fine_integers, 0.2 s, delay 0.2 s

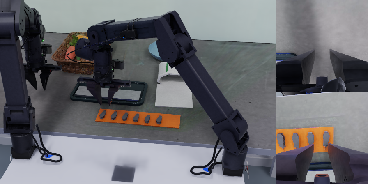R 213 102 64, -1 0 -100, 8 100 0, 26. L 265 337 76, 2 -3 -100, 7 100 -3, 26. Camera -820 -138 761, 84 11 -53, 12 -99 0
21263,10168,6362,-1232,-31277,-46,2556,26491,33664,7597,1153,31198,-450,2598

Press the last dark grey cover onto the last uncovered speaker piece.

22544,6471,7788,-1300,-31320,67,2732,26493,33665,7600,1156,31203,-446,2722
